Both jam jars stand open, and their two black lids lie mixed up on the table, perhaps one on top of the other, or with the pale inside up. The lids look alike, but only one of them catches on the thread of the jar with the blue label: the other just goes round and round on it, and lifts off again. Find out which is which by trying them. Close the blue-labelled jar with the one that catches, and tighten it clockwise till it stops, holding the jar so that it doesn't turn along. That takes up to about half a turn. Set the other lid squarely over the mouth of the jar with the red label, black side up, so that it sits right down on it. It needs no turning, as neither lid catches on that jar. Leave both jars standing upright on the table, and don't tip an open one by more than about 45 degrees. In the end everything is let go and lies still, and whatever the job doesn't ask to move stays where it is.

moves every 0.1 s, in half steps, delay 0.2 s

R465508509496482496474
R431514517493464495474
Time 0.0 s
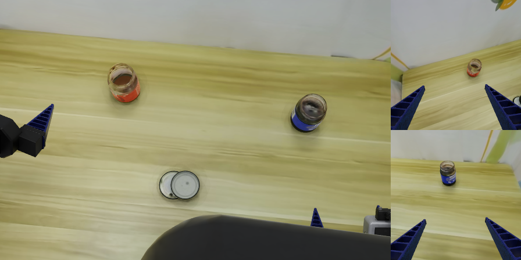C573 R562697277495556583600499507098e570638159 L433667318530556577593501463103e401644202

R396518526491446493485
R380526530487436491500
R373522534489432491500
R375522534491432489500
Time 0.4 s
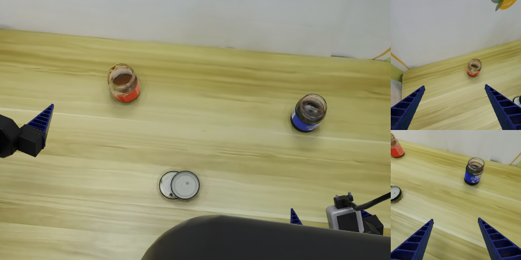C573 R540702282467564570589496545078e583645175 L433667318530556577593501463103e401644202

R376524532489434489500
R377524534489434489500
R385522533491436489500
R391522533491440489500
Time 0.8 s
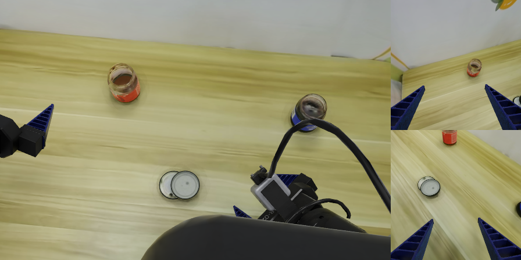C573 R517707288446571545562496579078e590654203 L433667318530556577593501463103e401644202

R418518524491456491500
R442512520493468495500
R473510509498484496500
R492504505
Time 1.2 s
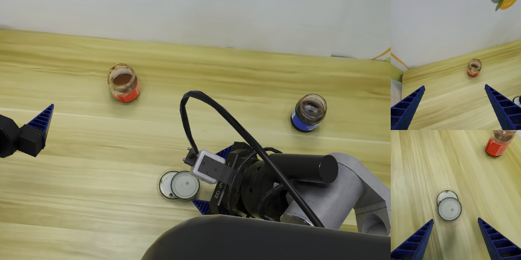C573 R498710293439576520530499595078e586656230 L433667318530556577593501463103e401644202

R500504496
R498502498
hold
hold
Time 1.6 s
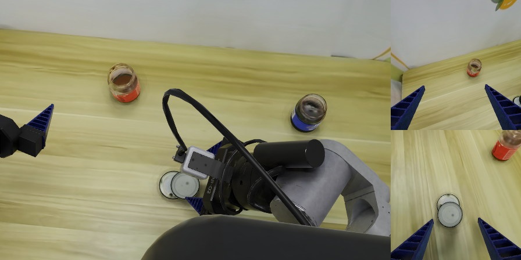C573 R497711293439577520530499596078e583656233 L433667318530556577593501463103e401644202

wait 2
R491514495
R483530488
R481534486
R485532491
R490524499498500500492
R494520499498500500492
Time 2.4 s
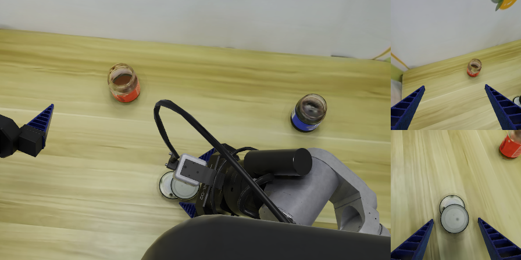C573 R494716291439577520529499596078e581658232 L433667318530556577593501463103e401644202

R496510502500500500495
R498506500
R500502500500500500471
R500500500500500502471
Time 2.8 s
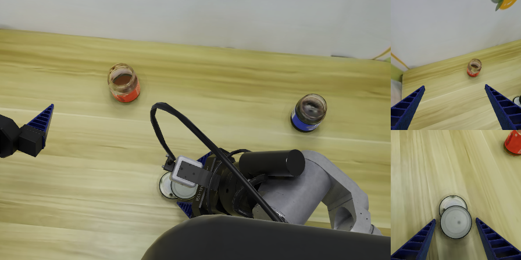C573 R493719291439577519530499596071e580658232 L433667318530556577593501463103e401644202

R500500500500500502483
R502502500500500500489
R502502502500500500489
R502500502500500500489
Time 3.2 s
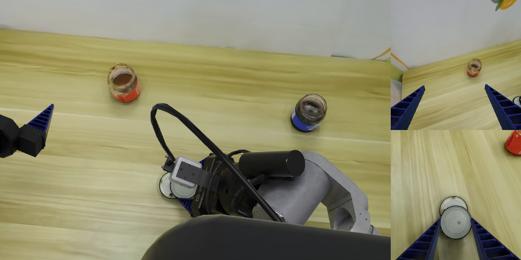C573 R493719291439577519529500596054e580658232 L433667318530556577593501463103e401644204

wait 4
R500480500 L520504494483494486475
R500460500 L539510488465488471475
R501444506495506509490 L561508486452486460486
R507440507488510517490 L571512483443484453500
R515450511477520528490 L573512485441484453500
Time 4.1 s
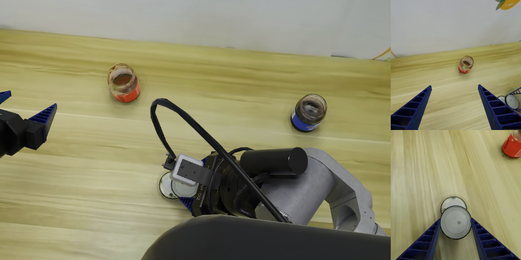C573 R494711291436575518532505595054e582657231 L443670314539568562592468478079e399645215

R519458512468530539490 L571514483439482452500
R525468514464534542490 L571514485439482452500
R525468514464532542490 L571514483439482452500
R526468516464532542490 L573514483439482450500
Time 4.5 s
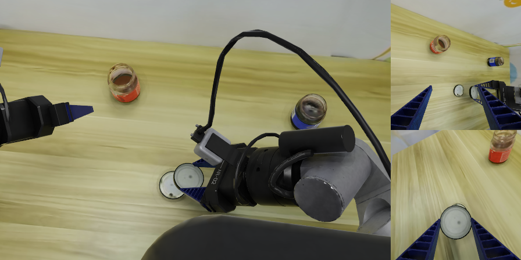C573 R497703293422561516542533585054e585657228 L456673310556574539577437508079e399648229

R528470515462532542490 L573516481439480450500
R525470514462532542490 L573516481437480450500
R523468514464532542490 L573516481437482450500
R523468512462532544490 L573516483437480450500
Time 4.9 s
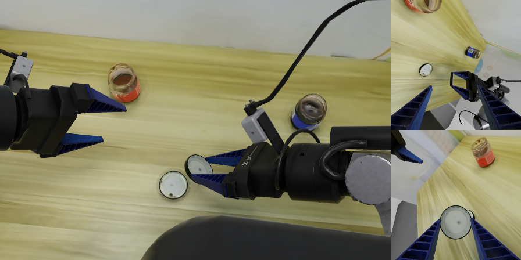C573 R502695295410539521543567561054e585658221 L472675306578561517546427550079e406653235

R523468512462530544490 L573516481437480450500e545530488
R523468512462530542490 L573514481437480448500e550530481
R523468512462532542490 L570518479437480448500
R523470512466530539490 L567518482439482452500
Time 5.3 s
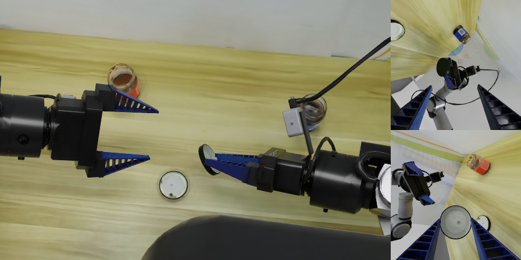C573 R507687298408514536525593526054e581661212 L489678302596528507507452587079e418660233

R521472510467528537490 L563516482443482455500
R517478508475522531490 L547512487457486466500
R511482505482516522490 L535510489467490475500e514504481
R505490506491508511490 L518504496483496488500e495500492
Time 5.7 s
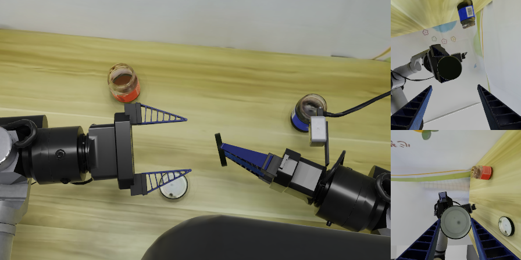C573 R511682299413502550505600504054e578662206 L500680299599504512489484598079e427664229

R500496502e506498497 L505510491
Re508498501
hold
hold
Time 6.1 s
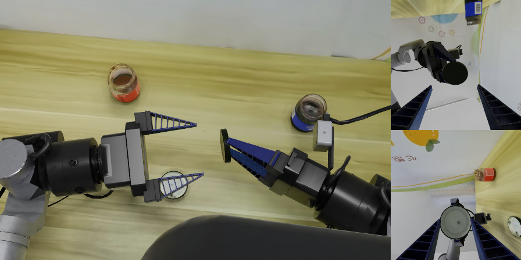C573 R512681300415500553501600500054e577662204 L502680298599500514486493599079e429664227

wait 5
L520502504
L543502506
L547498506
L539498504e495498507
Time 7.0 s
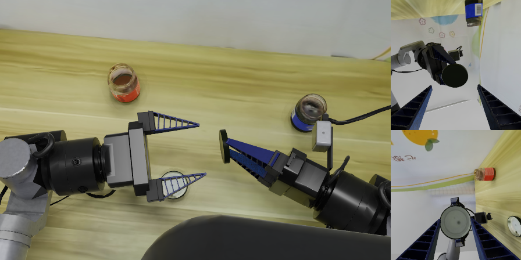C573 R511681300415500553500600500054e577662204 L506681299599500514486492599079e429664228

L527498505502498500490e485496508
L518500500502500500490
L510496501500500498494
L506498501
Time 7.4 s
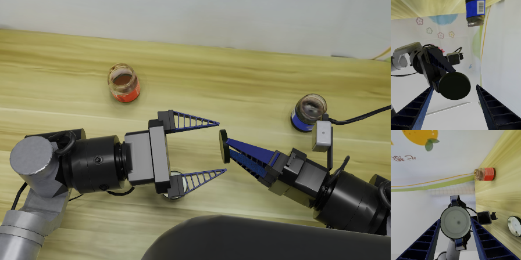C573 R511681300415500553500600500054e577662204 L512681299599500514486492599069e429664229

L504498502500498500473e486496503
L502498502500498500474e486496503
L500500498500500500485
L500500500500500500486
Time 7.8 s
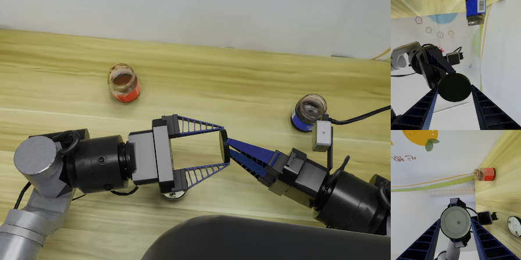C573 R511681300415500553500600500054e577662204 L513681300599500515486492599057e429664230

L500500500500500500486
hold
hold
hold
hold
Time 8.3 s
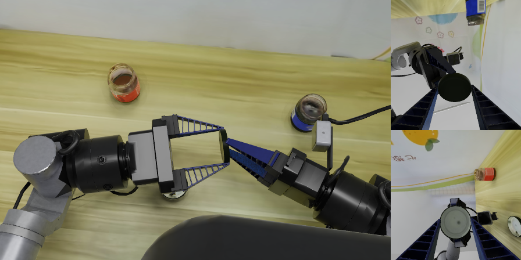C573 R511681300415500553500600500054e577662204 L513681300599500515486492599057e428664230

hold
R500500500500500500525
R500500500500500500525
R500500500500500500517
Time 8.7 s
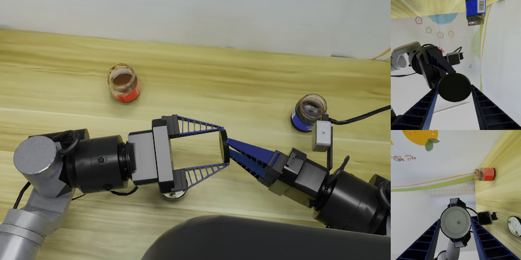C573 R511681300415500553500600500067e577662204 L513681300599500514486492599057e428664230

hold
hold
hold
hold
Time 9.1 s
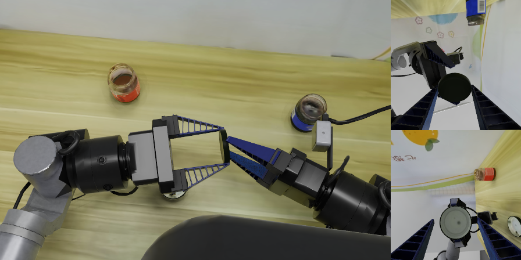C573 R511681300415500553500600500076e578661204 L513681300599500514486492599057e427664229

R530502499500502498523 L482502502496498504490
R558504500502502498523 L464504501495496511490
R567516510509522471513 L475512510485488534490
R556524517517538448500 L496514518475482553490
R547514512523540444500 L511502511481488550490
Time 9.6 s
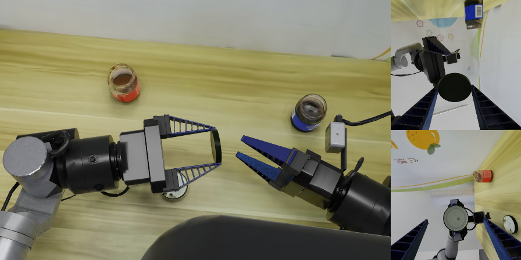C573 R522684302422510562516599503099e579659198 L508684302596520520479500598057e421661229

R525504506515522468500 L513494505489492531490
R521506506513524469500 L515494507491494529490
R519510508509520473500 L509504509489492527490
R518504504513522471500 L512498517487490535490
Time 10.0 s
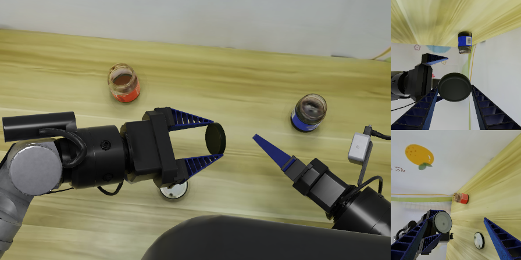C573 R529688304442523578545589507099e576657186 L509686304585548523471505595057e414658234

R542518516519536450500 L510510519477484552490
R544518514523536444500 L516500525477484558490
R546518516525532443500 L520500524477484556490
R556528519528512441500e522498504 L520502524475484557490
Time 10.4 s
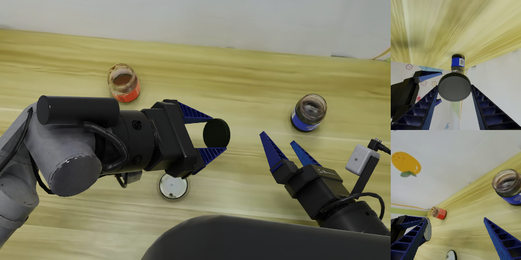C573 R537691307468527591573569505099e572656181 L510689308561576522458508590057e420655249

R560538520528490439500e618494535 L516506525473484557490
R563540524528484435500 L514506525475484555490
R556536523526484439500 L510508523477484552490e607416590
R542530516520488454500 L510506517482488542490e581420567
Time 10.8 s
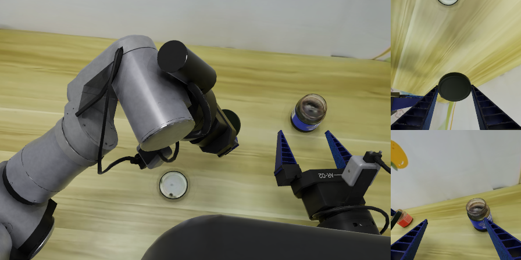C573 R550696312479517596595527516099e577655183 L512690312523597510444505582057e441647273

R533524513513490465500 L504504518489492531490
R513512505506494483500 L501504506494496517490
R506504501 L500502500496498504490
L500500498
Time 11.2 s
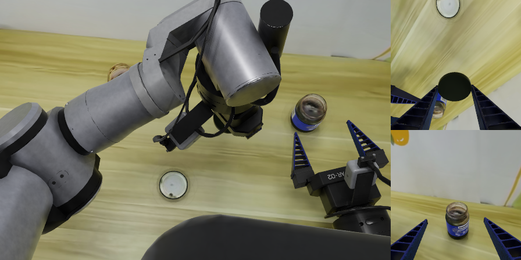C573 R558701315476512596597500524099e588654191 L514691315500600501438499578057e455636283

hold
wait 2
R494518521
R488538541
R484542546500500500486
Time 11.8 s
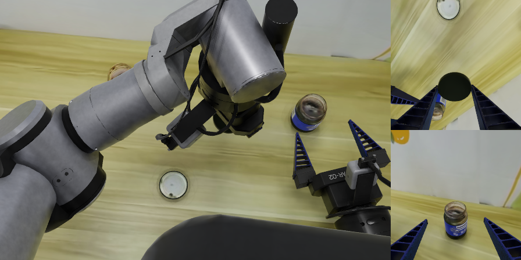C573 R557702316476512596597500524099e588655194 L514692315500600500438500578057e456635283

R488540541500500500486
R491530531500500500478
R492522525500500498485
R495516515500500500492
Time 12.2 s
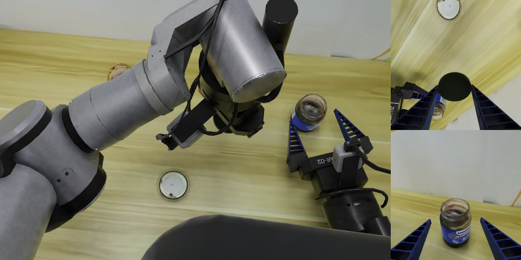C573 R555710325476512596597500524077e586658204 L514691315500600500438500578057e456635283

R497508508
R498504502500500500469
R498500502500500500469
R498500500500500500482
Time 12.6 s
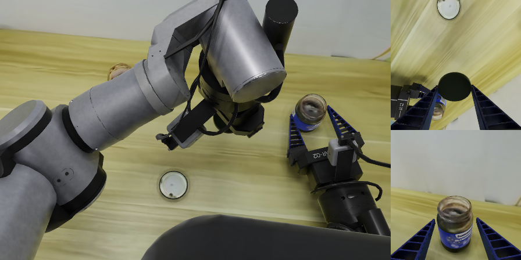C573 R555712326476512596597500524060e585659207 L514691315500600500438500578057e456635283

R498500500500500500485
R498500500500500500485
R498500500500500500485
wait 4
R494486499 L504502502
R488472497 L510506501
R455476488500490502490 L514508503
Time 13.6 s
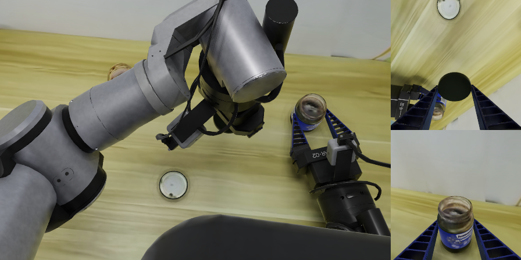C573 R554712326476513596597499525058e585659206 L514692315500600500438500578057e457635283

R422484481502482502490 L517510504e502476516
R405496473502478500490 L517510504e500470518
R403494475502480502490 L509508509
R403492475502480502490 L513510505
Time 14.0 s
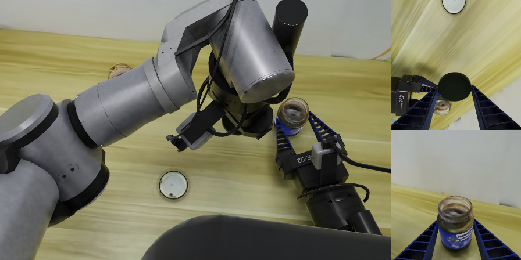C573 R540710322466513593594499534058e584659205 L518693315501600500438501578057e458632284

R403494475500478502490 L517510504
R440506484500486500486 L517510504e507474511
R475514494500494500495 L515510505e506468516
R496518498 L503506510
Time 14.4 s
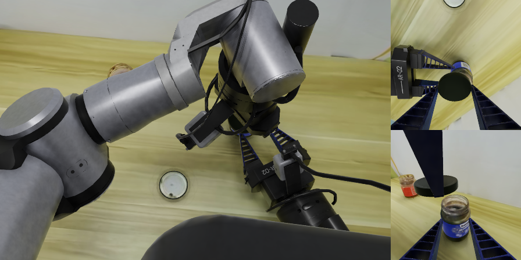C573 R523710318454513588589499547043e583660207 L522695315501600499438502578057e461629286

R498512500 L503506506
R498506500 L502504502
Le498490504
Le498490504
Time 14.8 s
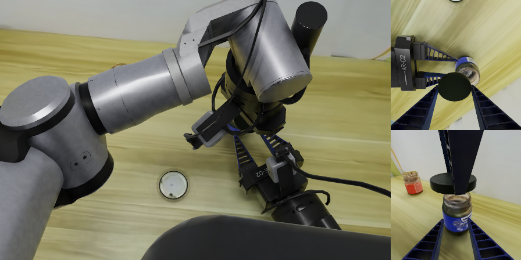C573 R523712318454513588588499547043e582660208 L523696316501600499438501578057e462626287

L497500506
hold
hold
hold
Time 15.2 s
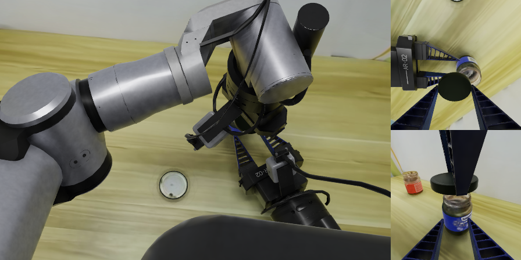C573 R522712318454513588588500547043e582660208 L523696316500600500438500578057e462625287

hold
R500500500500500500537
R500500500500500500537
R500500500500500500524
R500500500500500500506
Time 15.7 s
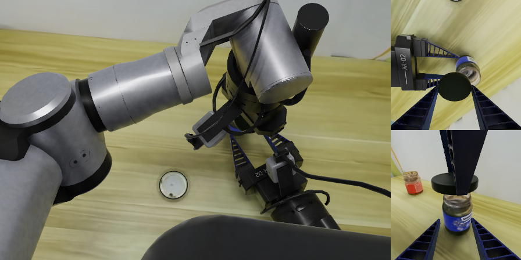C573 R522712318453513588588500547073e582660208 L523696316500600500438500578057e461625287

hold
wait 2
R497500512 L495500513
R492500525 L489500527
R489500531 L487498531
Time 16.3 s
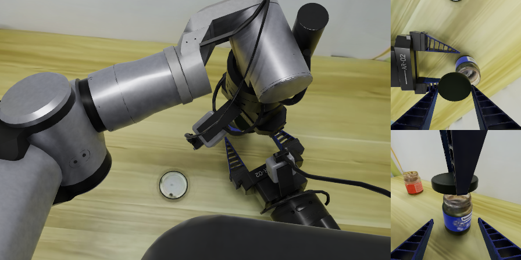C573 R522712318453513588588500547079e582661210 L522696317500600500438500579057e462625288

R489502531 L491498527
R492502523 L494498519e497480508
R494502517 L495498511e495480509
R499502512500502500491 L495500509
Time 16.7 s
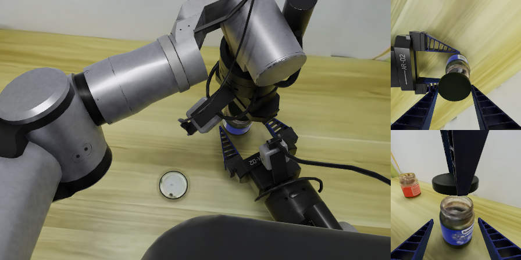C573 R519712324453513587588500547079e579661214 L520696322501600500438501578057e461623289

R501500510500502500491 L498500504
R503500506500502500466
R502500504500500500470
R504502502500500500483
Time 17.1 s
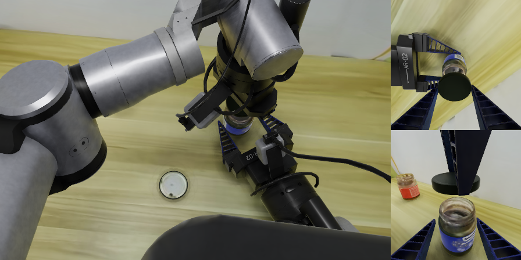C573 R518712326454512588588500547059e578662215 L519696323500600500438500578057e461621289

R504502500500500500486
R504502500500500500486
R504502500500500500486
hold
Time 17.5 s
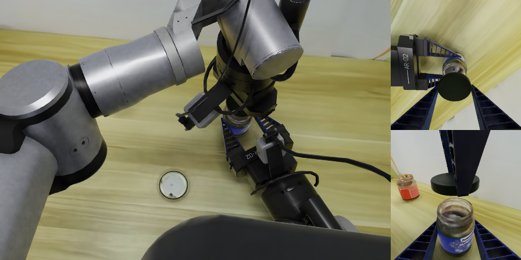C573 R519712326453512588588500547057e578662216 L519696323500600500438500578057e461621289

hold
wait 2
L500514498
L500528500
L498534498
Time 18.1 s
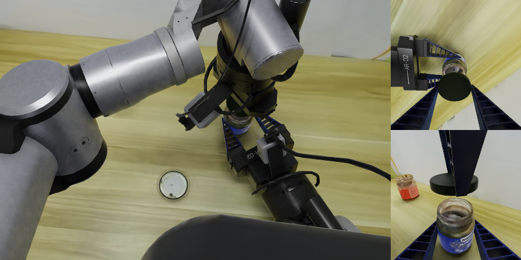C573 R519712326453512588588500547057e578662216 L520696324501600500438500578057e461622289

L496530498
L496522498
L496516498
L498512498
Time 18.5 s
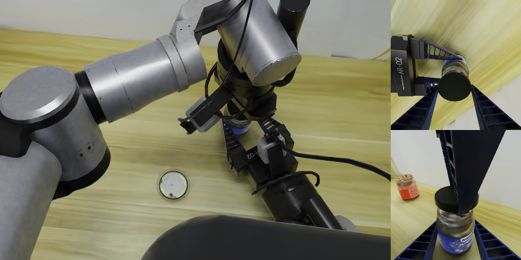C573 R519712326453512588588500547057e578662216 L520702323501600500438500578057e462623288

L496510498
L496508500
L496504500
L498504500e498492504
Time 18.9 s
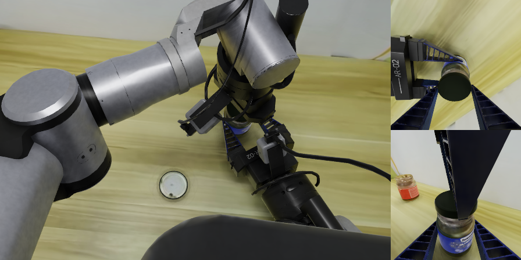C573 R519712326453512588588500547057e578662216 L520703323501600500438500578057e462624288

hold
L494500505
L496500500
hold
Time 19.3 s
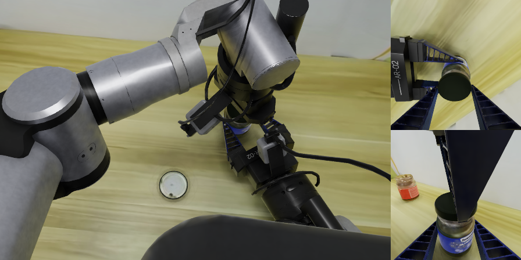C573 R519712326453512588588500547057e578662216 L520703323500600500438500578057e462623288

hold
L500504498
L500506500
L500506500
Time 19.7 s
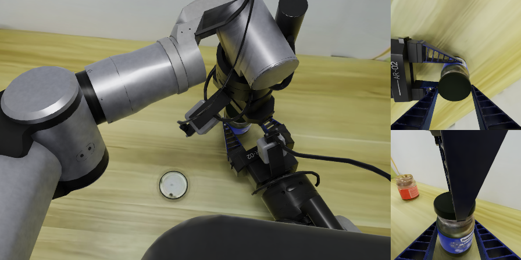C573 R519712326453512588588500547057e578662216 L520703323500600500438500578057e462623288

L500506498
L502508498
L502510498
L500510498
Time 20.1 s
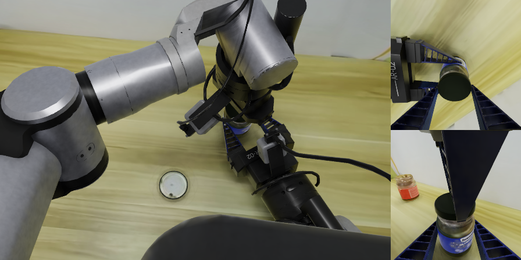C573 R519712326454512588588500547057e578662216 L520704323500600500438500578057e462623288

L500510498
L500510498
L500510498
L500510498
L500510498
L500510498
L500508498
L500508498
L500508498
L500508498
L500508498
L500508498
L500508498
L500508498
L500508500502530500507
L500506500502562500500
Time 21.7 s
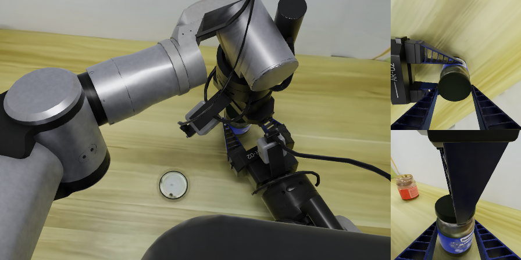C573 R519712326454512588588500547057e578662216 L520705323500600500442500581057e463623288

L500506500500580502500
L498506500500588502500
L498504498500590502500
L498504498500590500500
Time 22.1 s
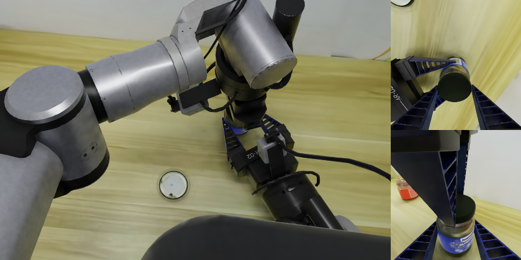C573 R519712326454512588588500547057e578662216 L520705323500600501491499600057e463622288

L498504500500590500500
L498504500500590502500
L498502500500590502500
L498500500500588502500
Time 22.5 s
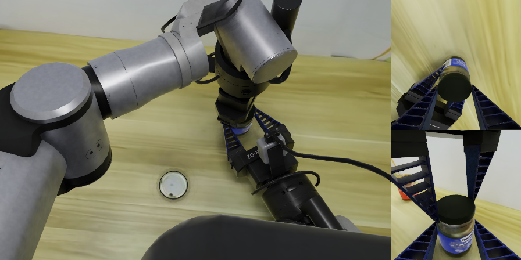C573 R519712326453512588588500547057e578662216 L520706323501600500565499576057e466620288

L498500500500590502500
L498500500500590502500
L498500500500590502500
L500500500500590502500
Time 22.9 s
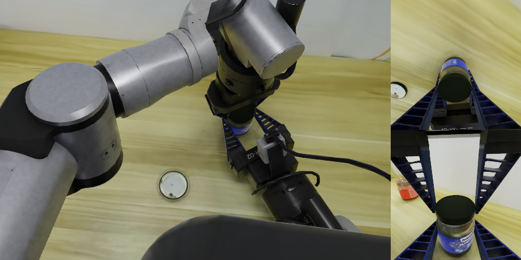C573 R519712326453512588588500547057e578662216 L520706323501600500599499516057e470619287

L500500500500590502500
L500500500500590502500
L500498500500590500500
L498498500500590500500
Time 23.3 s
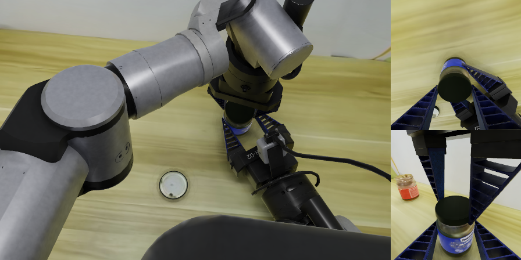C573 R519712326453512588588500547057e578662216 L520706323500600500586500448057e473618287

L500498500500592502500
L500498500500592502500
L500500500502580500500
L502500500502568500500
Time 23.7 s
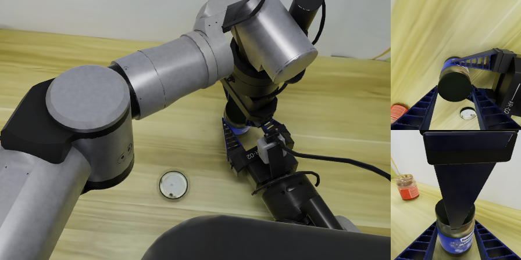C573 R519712326454512588588500547057e578662216 L520706323499600500540500408058e473618287

L500500500500536500500
L502500500500508500500
hold
hold
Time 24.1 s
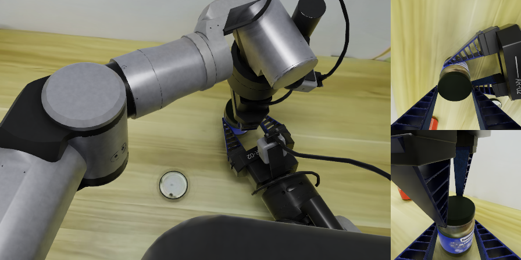C573 R519712326454512588588500547057e578662216 L520706323500600500512500401057e472617287

L502496500
L502494500
L502492500
L502490500
L502492500
L502492500
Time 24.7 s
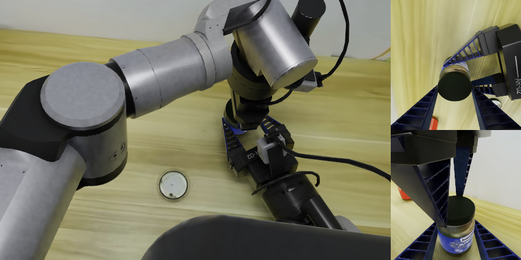C573 R519712326453512588588500547057e578662216 L520706323500600500512500401057e472617287

L502494500
L502494500
L502494500
L502496500
